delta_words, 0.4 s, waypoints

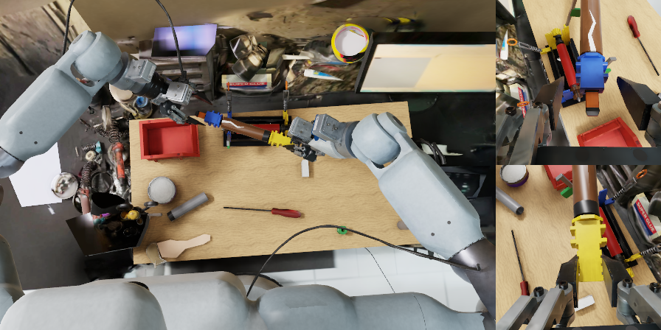R 99 1093 231, -50 85 16, 31 1 95, 23. L -100 1077 298, 69 70 -20, -30 2 -95, 54. Camera 1460, 0 99 16, 100 0 0

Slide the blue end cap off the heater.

R close 23 L right 18 down 22 near 8 tipaway 0 close 5
